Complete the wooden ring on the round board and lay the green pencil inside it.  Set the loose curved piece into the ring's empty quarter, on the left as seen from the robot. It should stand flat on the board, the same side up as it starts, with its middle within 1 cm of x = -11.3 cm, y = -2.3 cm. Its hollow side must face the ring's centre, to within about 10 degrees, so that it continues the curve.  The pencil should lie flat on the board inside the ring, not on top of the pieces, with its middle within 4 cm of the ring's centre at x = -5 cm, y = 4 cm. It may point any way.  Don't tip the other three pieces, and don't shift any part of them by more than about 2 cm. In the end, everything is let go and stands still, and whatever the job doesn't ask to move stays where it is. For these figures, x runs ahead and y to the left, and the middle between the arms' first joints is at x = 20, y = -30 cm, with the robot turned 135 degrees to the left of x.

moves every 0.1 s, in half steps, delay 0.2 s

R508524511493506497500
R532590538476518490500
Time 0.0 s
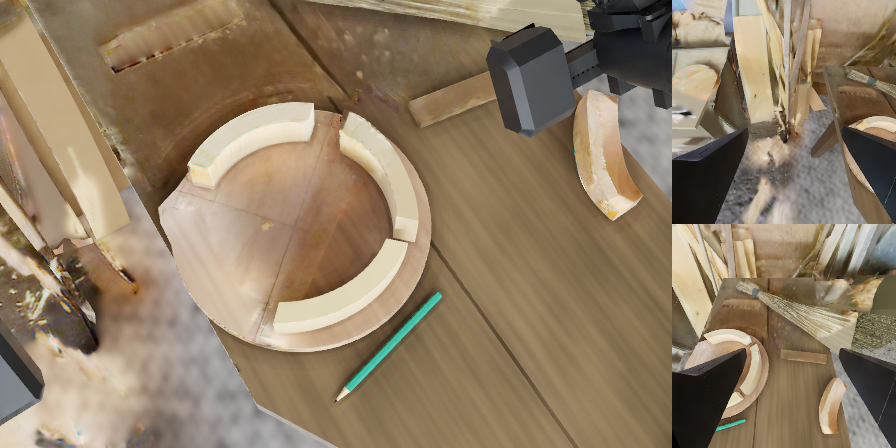C567 R540628348461565565586501551087 L430623281457561567583497555086

R572668559454534481500
R607718553439546477500
R625722523434548481500
R616688493442542485500
R576618482461528491500
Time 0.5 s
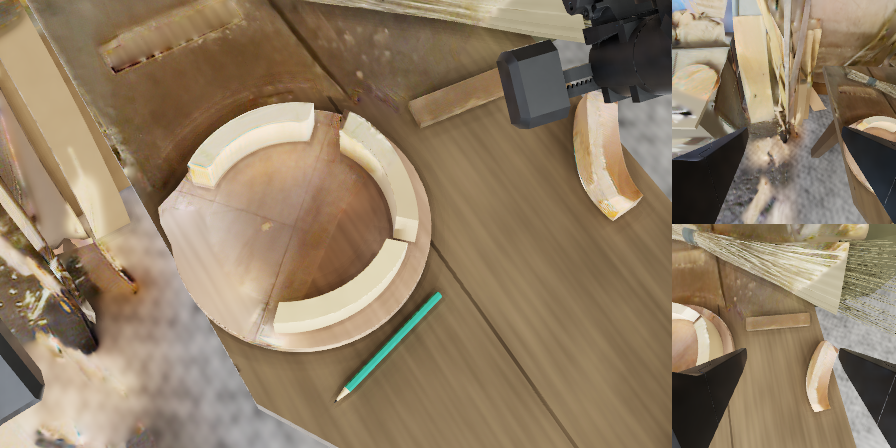C567 R560667357489590541597502523086 L430623281457561567583497555086

R530548491485512496500
R504508499
hold
hold
hold
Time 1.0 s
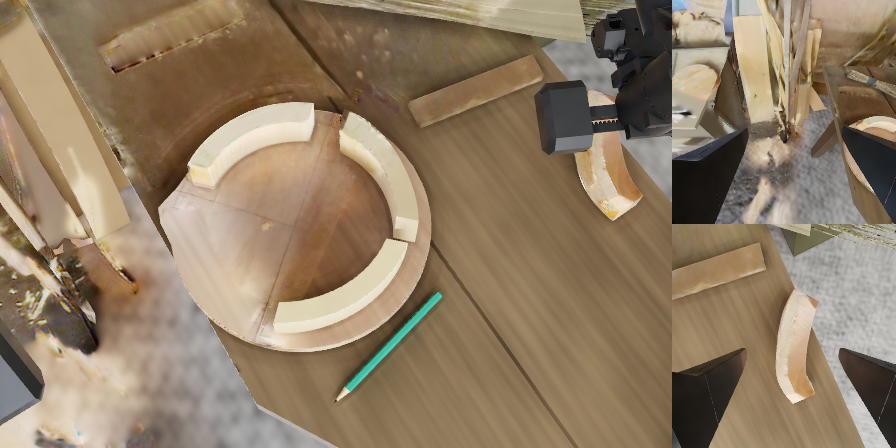C567 R569682354496596527599501511086 L430623281457561567583497555086

hold
R501512502500500500477
R498524501500500500477
R498530501500500500489
R500532500500502500509
R500530500
R501530502
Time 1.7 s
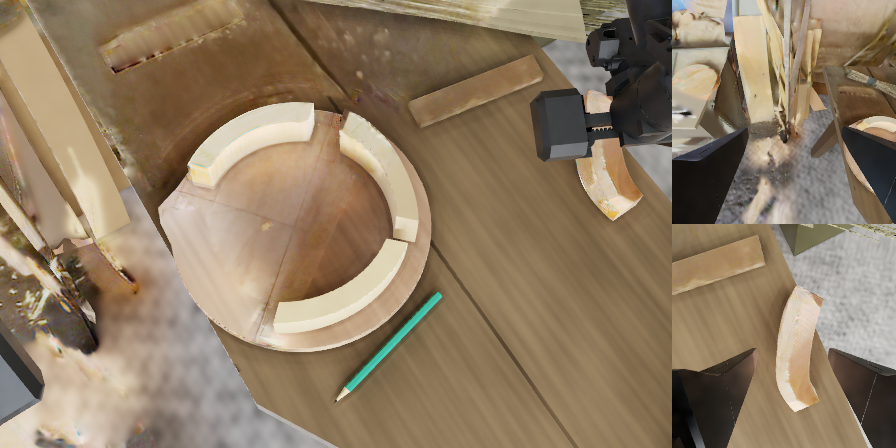C567 R569686354496596527599501510065 L430623281457561567583497555086

R500526503
R500520500
R500514500
R500508500499500498460
R500502500499500498460
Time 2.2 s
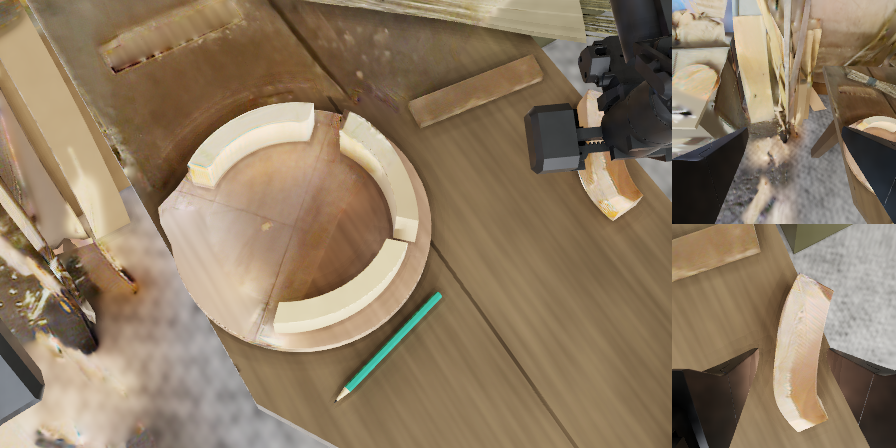C567 R569693354497596527600501510064 L430623281457561567583497555086

R501500502500500500460
R500500500500500500468
R500500500500500500469
R498500501500500500469
hold
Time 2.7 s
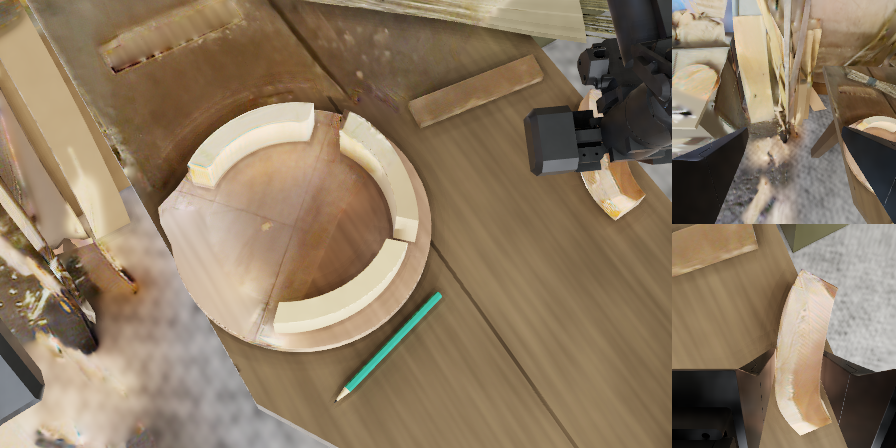C567 R569693354497596527600500510032 L430623281457561567583497555086

R500486500
R500474500
R500470500
R500470500
R500480500
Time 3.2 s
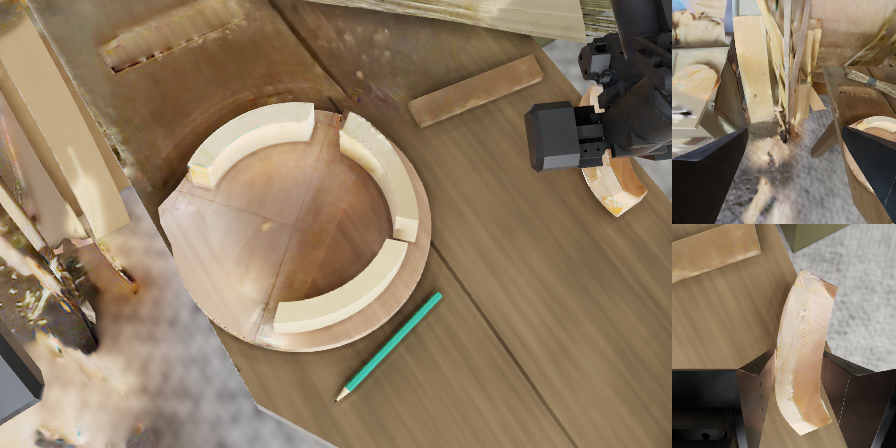C567 R569690354497596527600500510032 L430623281457561567583497555086

R500480500
R502476499
R501468502
R500470500
R498480501
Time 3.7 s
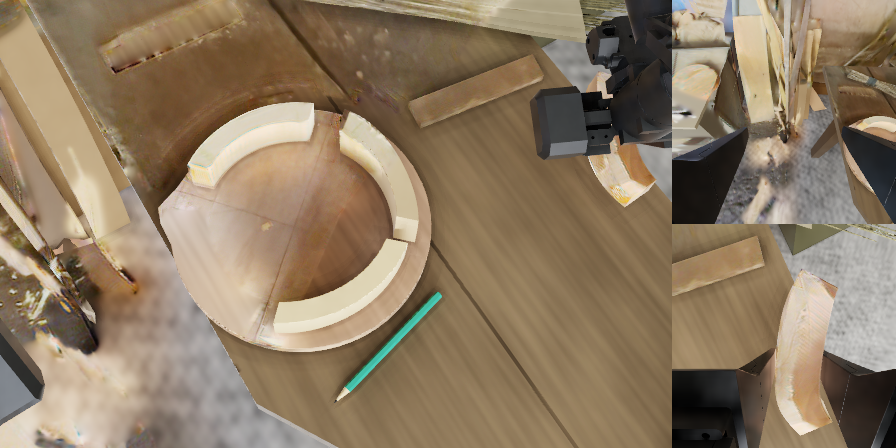C567 R569684354497596527600500510032 L430623281457561567583497555086

R498492501
hold
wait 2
R492498503
R468492511500496500490
R437486518500490500490
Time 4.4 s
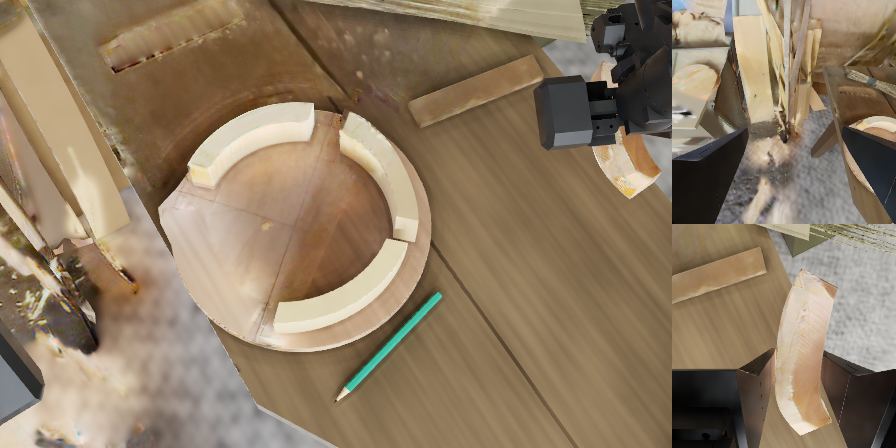C567 R569681355497596527600500510031 L430623281457561567583497555086

R403482523498486501490
R371480519498484501490
R344480509498482501490
R323482494500480500490
R310484472500478500490
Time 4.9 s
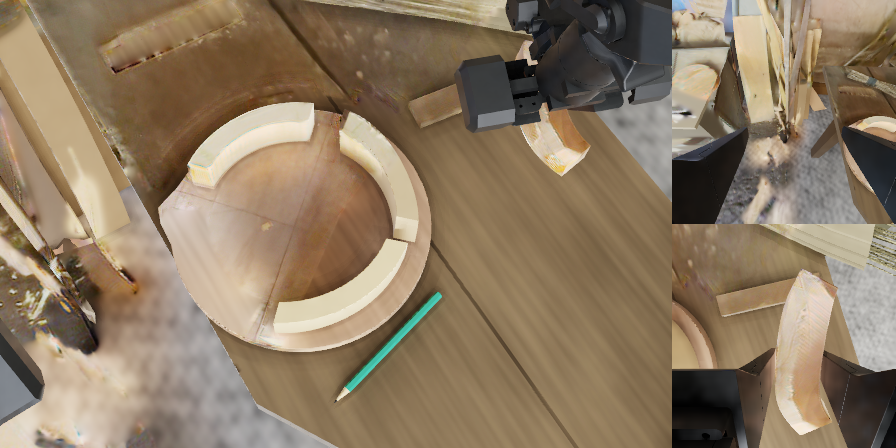C567 R546677359494597525598501520031 L430623281457561567583497555086

R304490447498478501490
R306494423497478500490
R321498402500478500490
R343502391500480500490
R366504389500482500490
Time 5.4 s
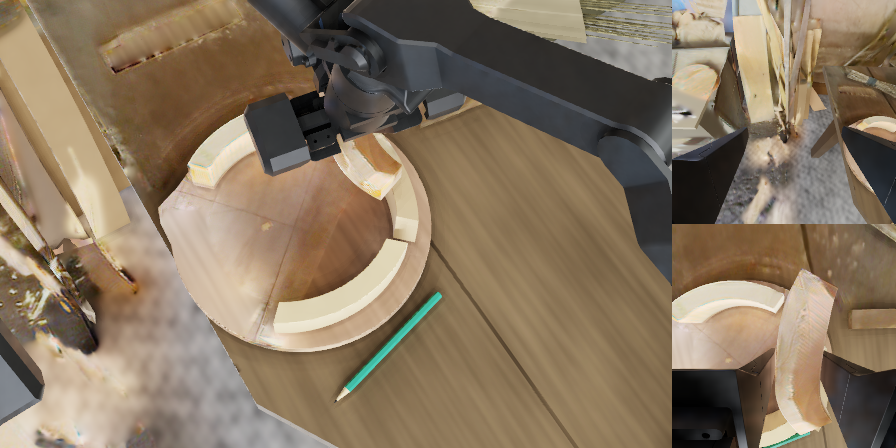C567 R495675345489597523591501541031 L430623281457561567583497555086

R396506400500486500490
R427508419500490500490
R459504450501494502490
R486502481
hold
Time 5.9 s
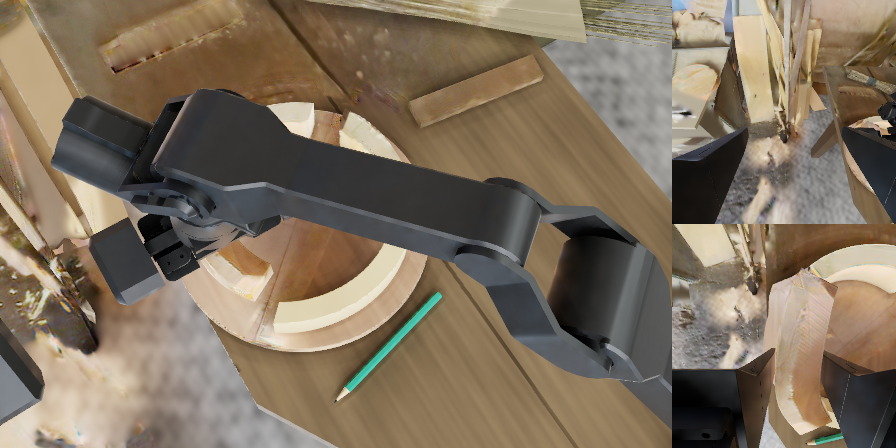C567 R471677324487597522586500551031 L430623281457561567583497555086

hold
hold
hold
R500512503
R500522503
R499530498
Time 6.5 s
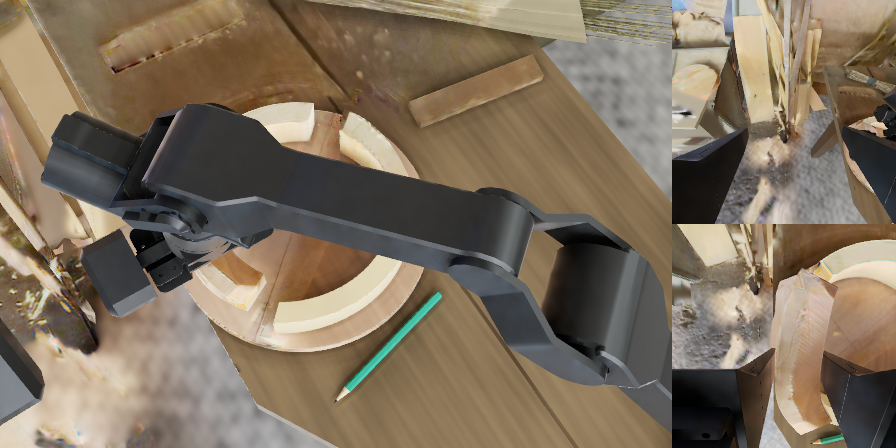C567 R470677322487597522586500551031 L430623281457561567583497555086

R502530499
R500530500
R500530500
R500530500
R500530500
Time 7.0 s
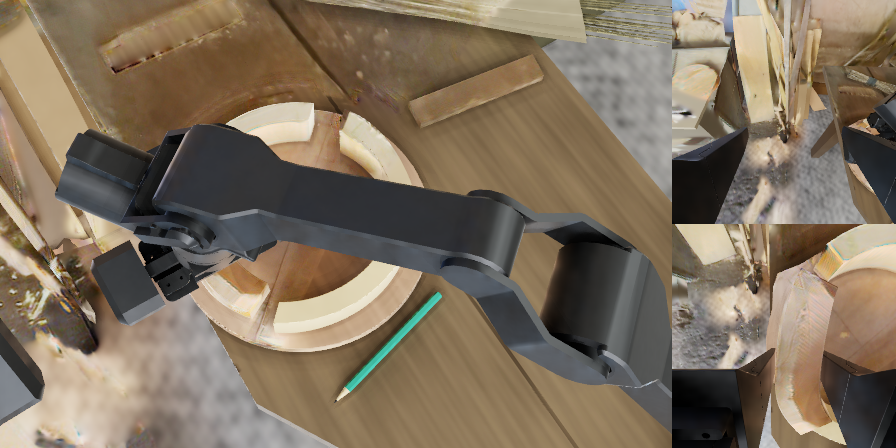C567 R471684323486597522586500551031 L430623281457561567583497555086

R500522500
R500516500
R499508498500500500525
R500502500500500500525
R500500500500500500524
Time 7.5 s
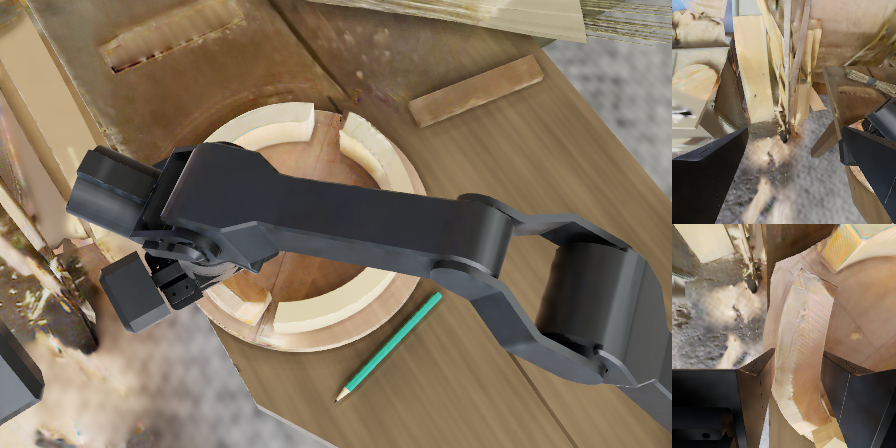C567 R471690323486597522586500551032 L430623281457561567583497555086

hold
hold
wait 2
R500488500
R500476500
R500470500
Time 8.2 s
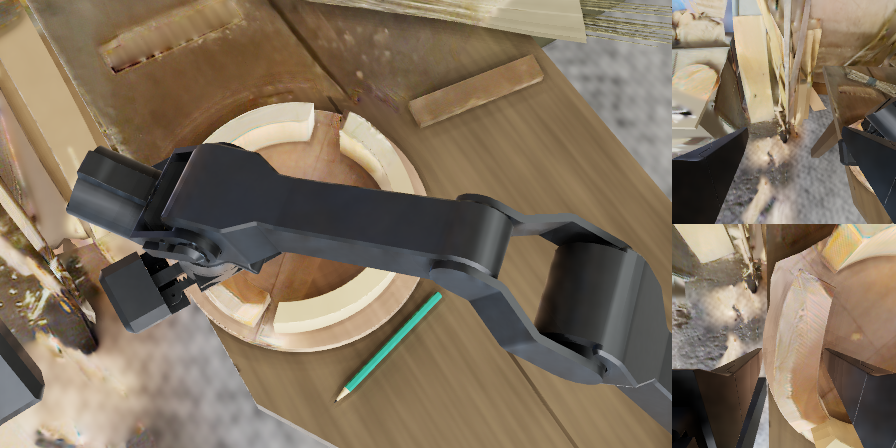C567 R471690323486597522586500551057 L430623281457561567583497555086

R500468500
R500470500
R499468498
R500470500
R500478500
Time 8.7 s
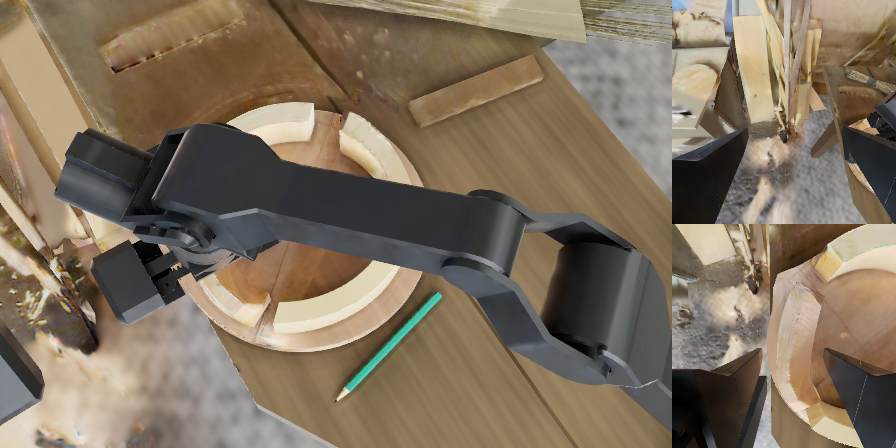C567 R471683323486597522586500551057 L430623281457561567583497555086

R500488500
hold
hold
hold
R502500499500502500500
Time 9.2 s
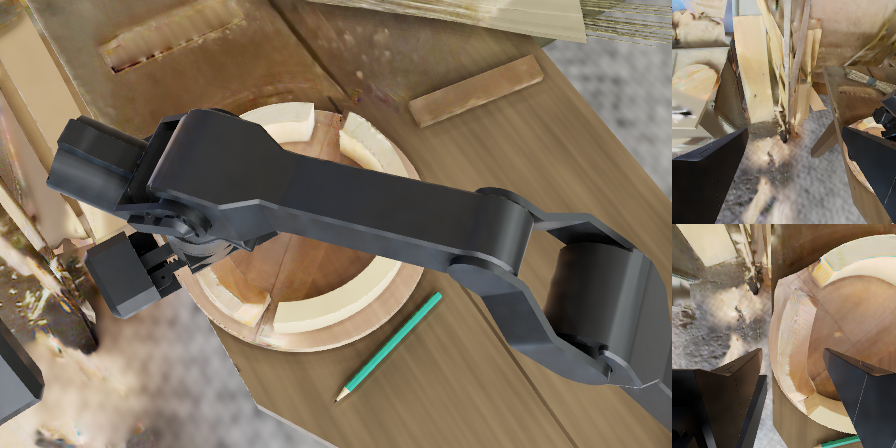C567 R471679323486597522586500551057 L430623281457561567583497555086

R505500496497508500500
R514502492496514501500
R522500489494524502500
R532502487491530501500
R537500483490536503500
R545500480490542503500
R551502478490546503500
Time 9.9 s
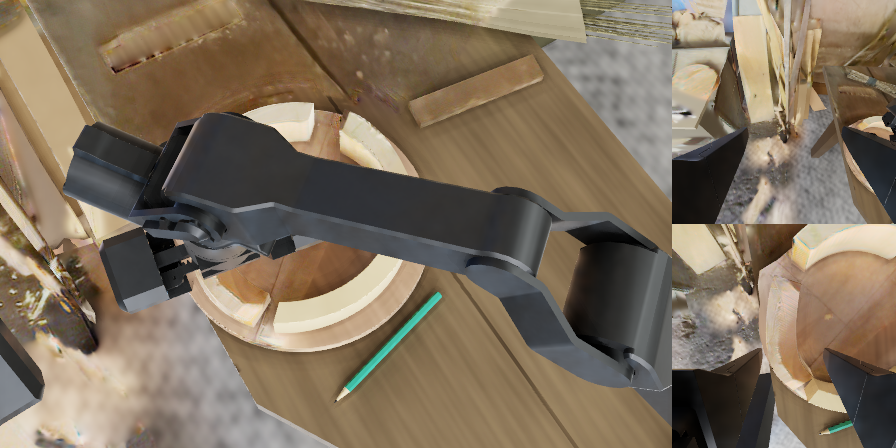C567 R476679320490597520594502535057 L430623281457561567583497555086

R554504476488550501500
R557504474488552501500
R560506474490552500500
R562506473490554500500
R562508473493554500500
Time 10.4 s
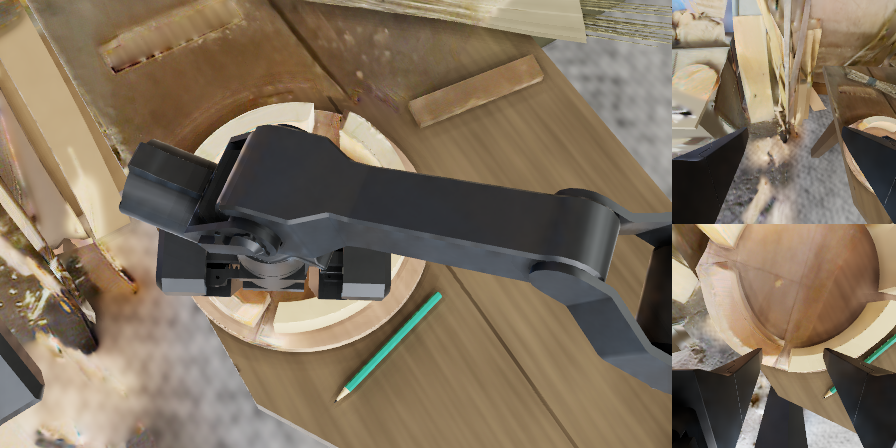C567 R491679313497599515599504489057 L430623281457561567583497555086

R562508473493552500500
R560510474493548497500
R554508476494544499500
R550508477496542498500
R544508478496536498500
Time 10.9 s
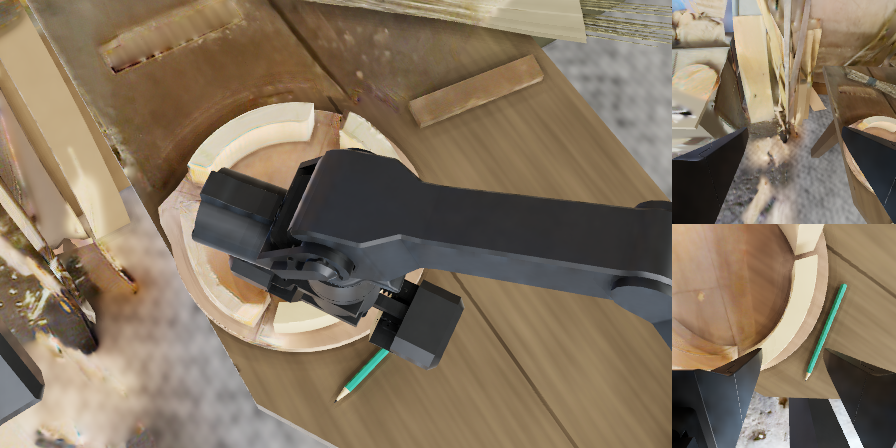C567 R505681307503599510587502451057 L430623281457561567583497555086

R536506484498528497500
R526504489499520498500
R514504492500514500500
R506500495500506500500
hold
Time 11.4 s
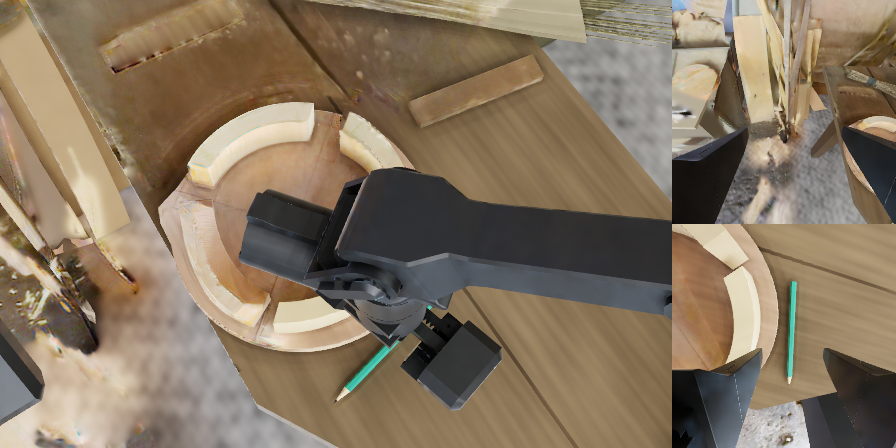C567 R514682303507599507572500431057 L430623281457561567583497555086

hold
hold
hold
R498512501500500500461
R500524503500500500461
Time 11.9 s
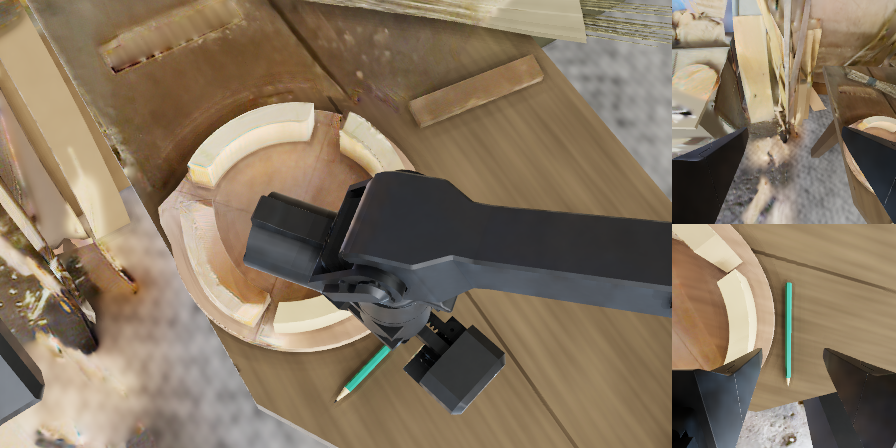C567 R514682303508599507571500429057 L430623281457561567583497555086

R500530500500500500476
R500530500
R499530498500500500507
R499530498
R500530500
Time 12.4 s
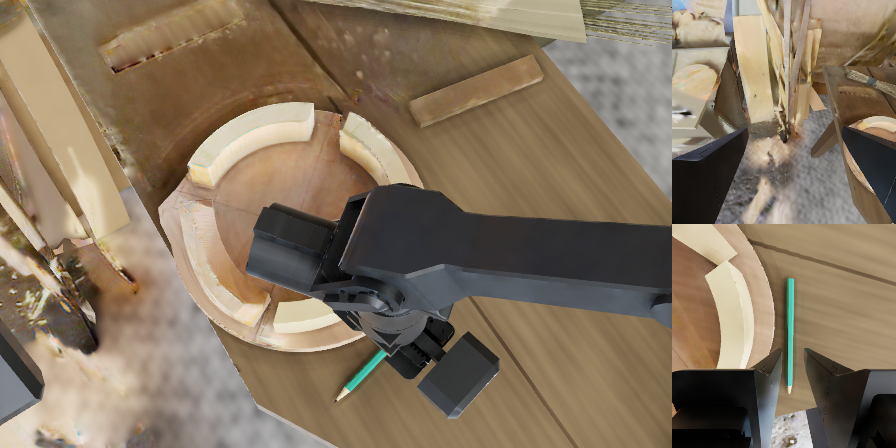C567 R514688303507599507571500429019 L430623281457561567583497555086

R500530500
R500528500
R500522497
R500518500
R500508500500500500482
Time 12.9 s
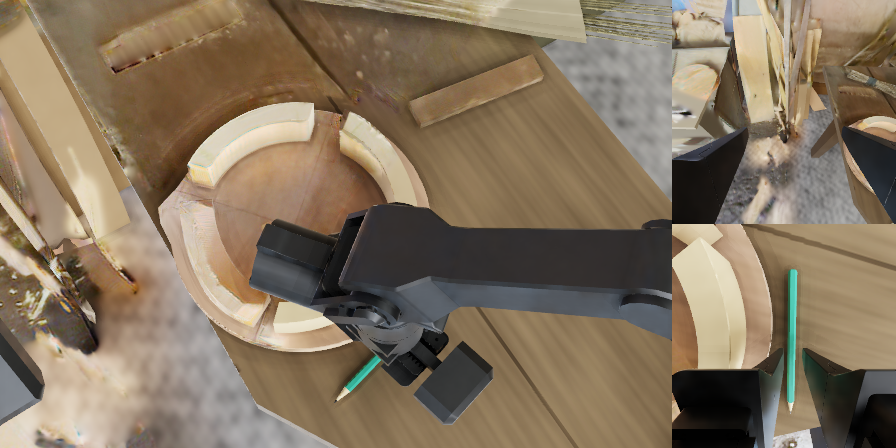C567 R514695303507599507571500430017 L430623281457561567583497555086

R502504499500500500482
R502500499500500500494
R500500500500500500495
R500502500500500500495
R500490500
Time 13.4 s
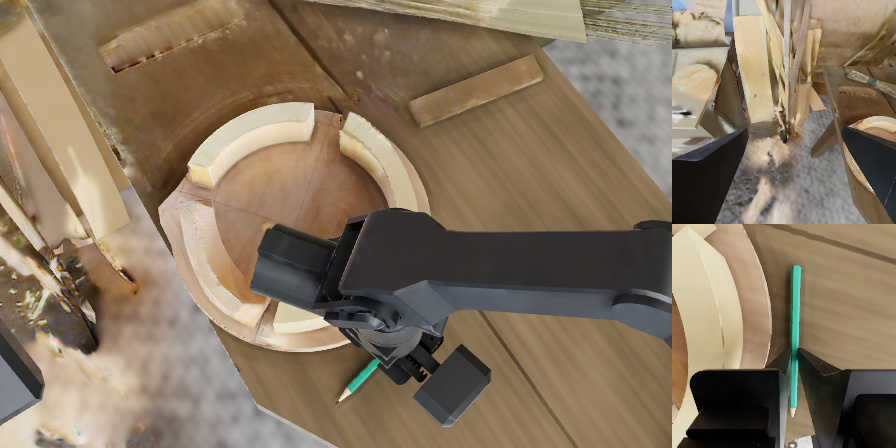C567 R514696303507599507571500430005 L430623281457561567583497555086

R500476500
R500468500
R502470499
R502470499
R500470500
R500468500
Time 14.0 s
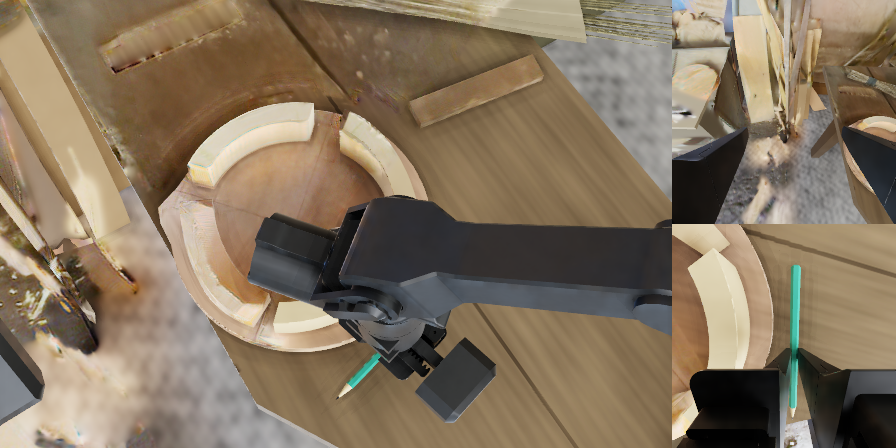C567 R514690303507599507571500430005 L430623281457561567583497555086

R500476500
R500476500
R502474499
R502468499
R502470499
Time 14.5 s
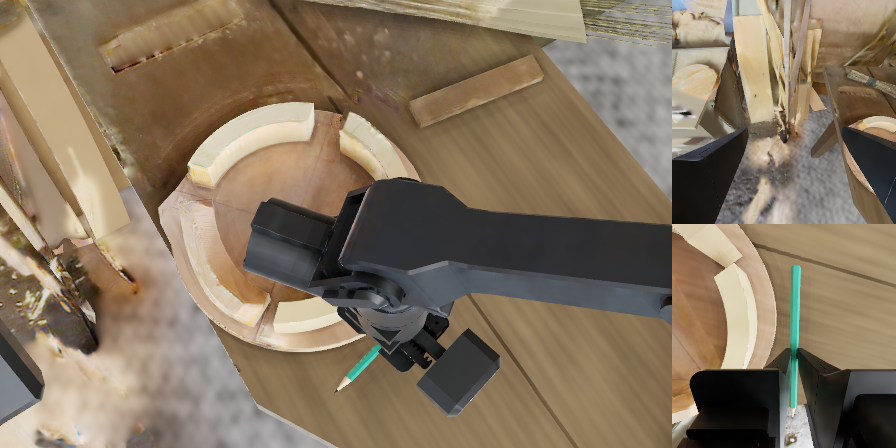C567 R513684303506600508571501430005 L430623281457561567583497555086

R500470500
R500470500
R500470500
R500476500
R500488500
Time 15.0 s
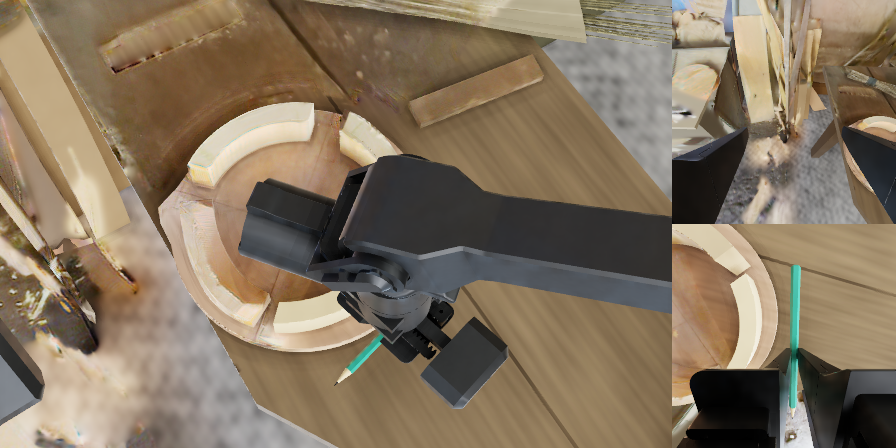C567 R514676303507599507571500430005 L430623281457561567583497555086

hold
hold
hold
R489502513498496501495
R457508546502488506495
R424518589507476513495
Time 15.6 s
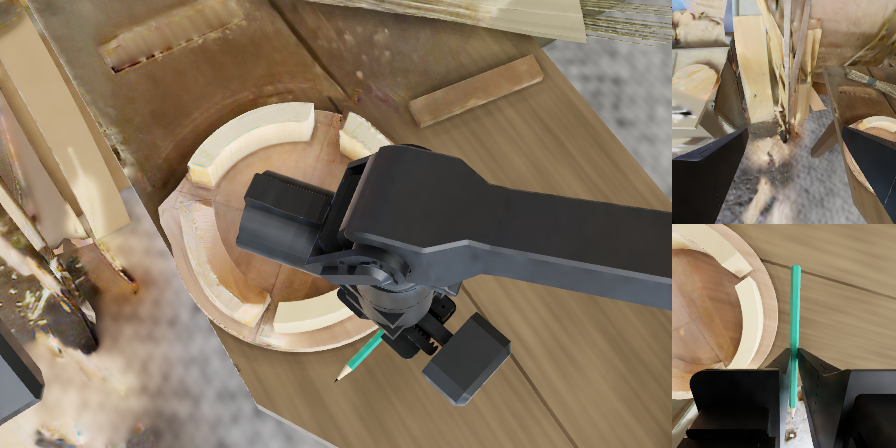C567 R513674303507599507571500430005 L430623281457561567583497555086

R408528623512468516495
R413534636513468515495
R432534625514472512495
R458524585510482507495
R481510536504492502495
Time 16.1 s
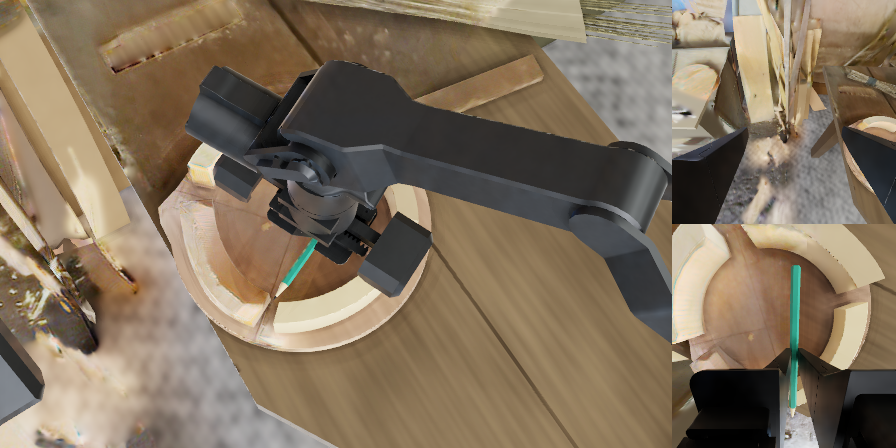C567 R494682331493599515585514449005 L430623281457561567583497555086

R495502506
hold
hold
hold
R499512498
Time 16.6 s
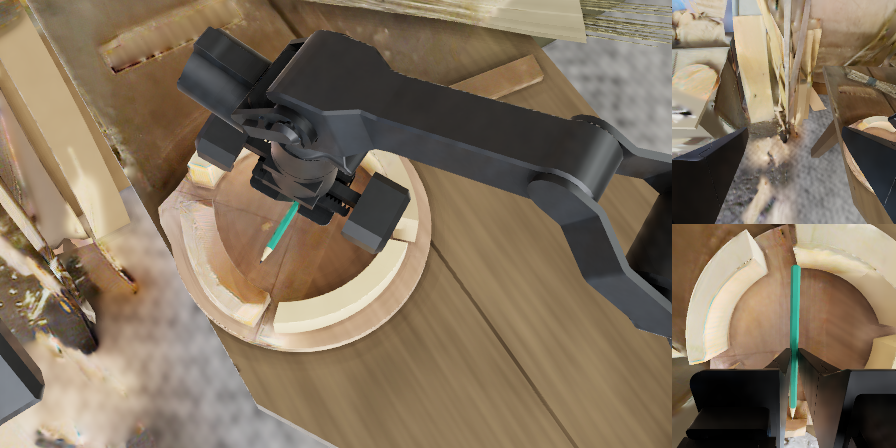C567 R492683336491598516587515453005 L430623281457561567583497555086

R499524498
R500530500
R500532500
R500530500
R500524500
R498518501
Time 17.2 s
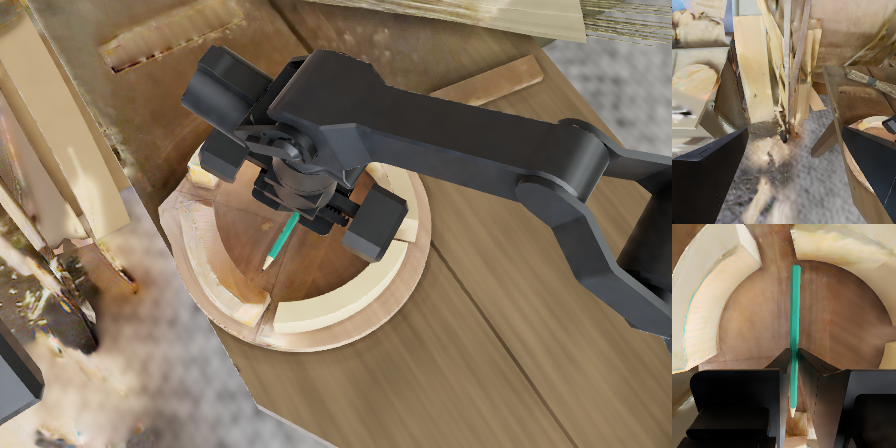C567 R492689336491598516587515453005 L430623281457561567583497555086

R498514501
R500508500500500500519
R500502500500500500519
R500500500500500500517
hold
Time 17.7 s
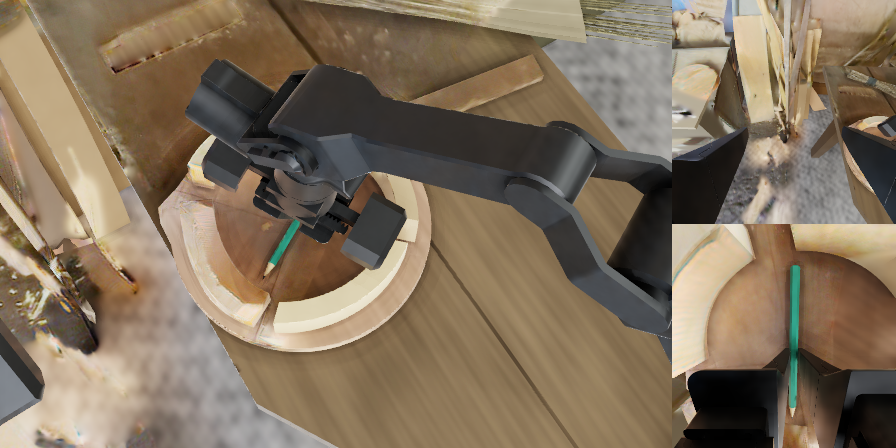C567 R492693336491598516587515453026 L430623281457561567583497555086

hold
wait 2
R500488500500500500511
R500474500500500500511
R500470500500500500506
R500468500
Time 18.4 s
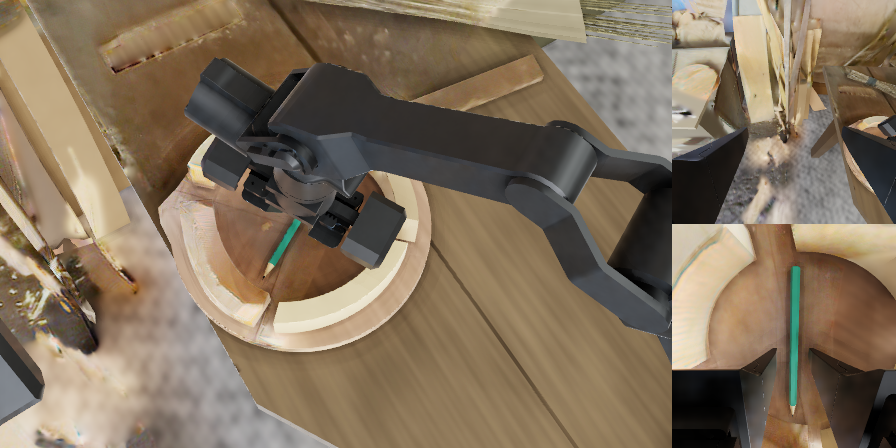C567 R492692336491598516587515453033 L430623281457561567583497555086

R502468499
R502476499
R500478500
R500474500
R500468500
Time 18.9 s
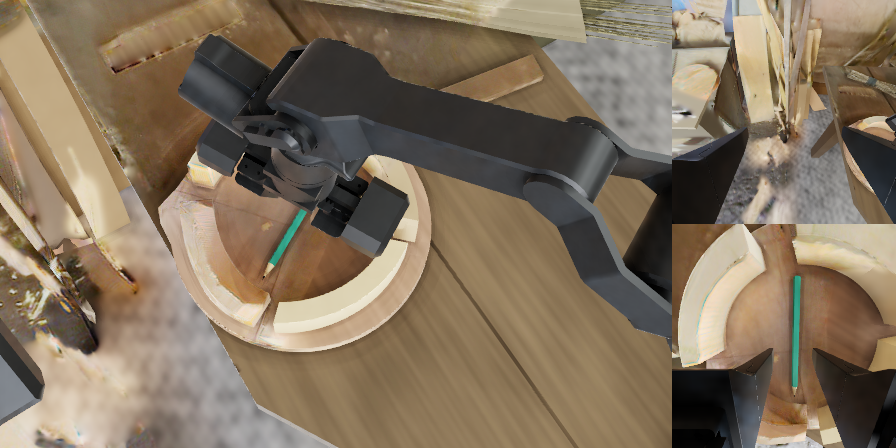C567 R492685336491598516587516453036 L430623281457561567583497555086

R500468500
R500470500
R500478500
R500488500
R500496500
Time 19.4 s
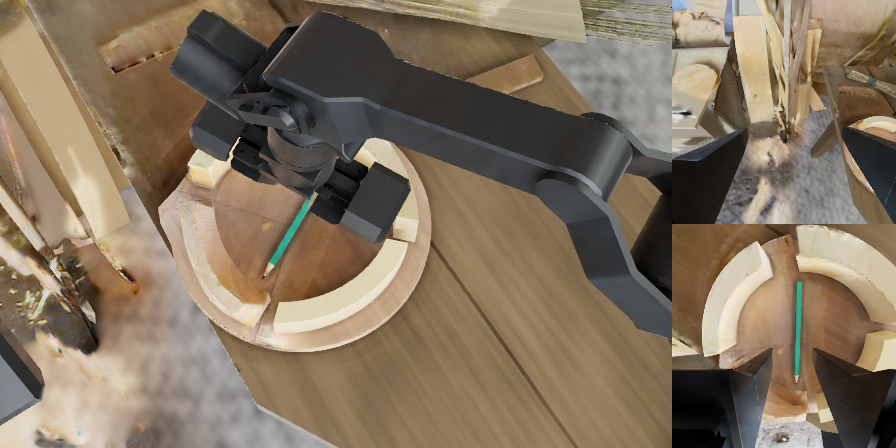C567 R492678336491598516587515453036 L430623281457561567583497555086

hold
hold
hold
hold
hold
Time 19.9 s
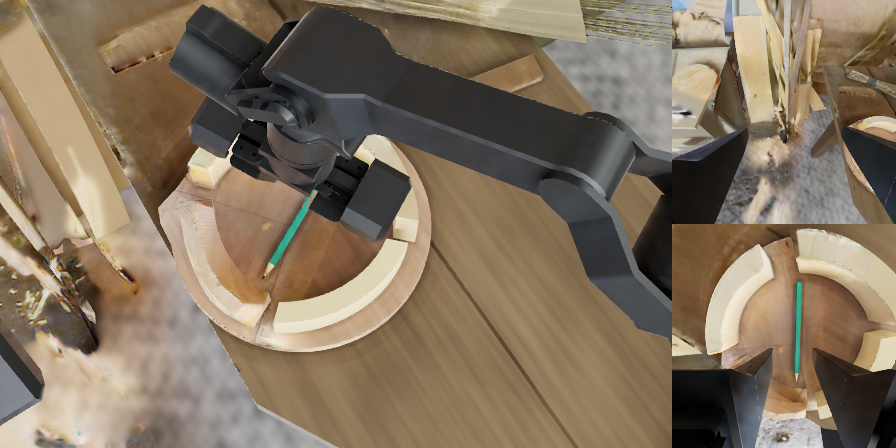C567 R492677336491598516587515453036 L430623281457561567583497555086

hold
hold
hold
hold
hold
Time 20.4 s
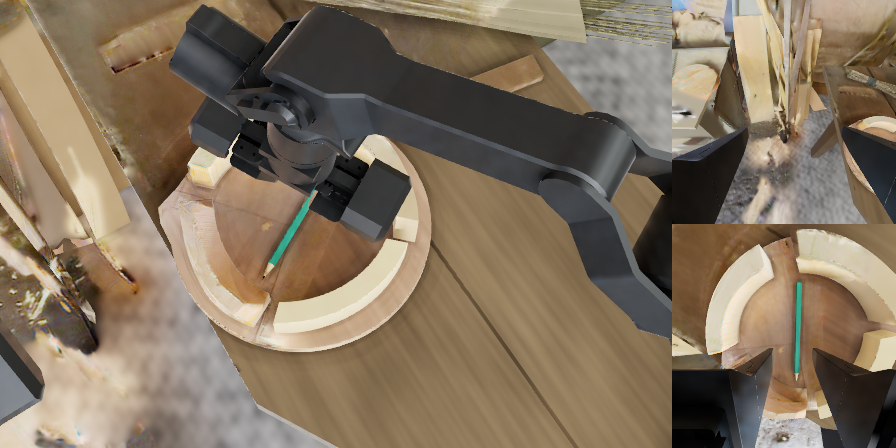C567 R492677336491598516587515453036 L430623281457561567583497555086

hold
hold
hold
hold
hold
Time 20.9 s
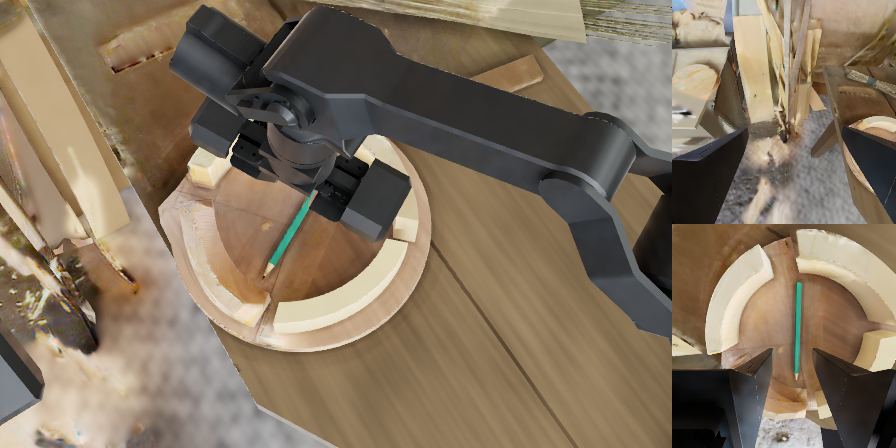C567 R492677336491598516587515453036 L430623281457561567583497555086

done
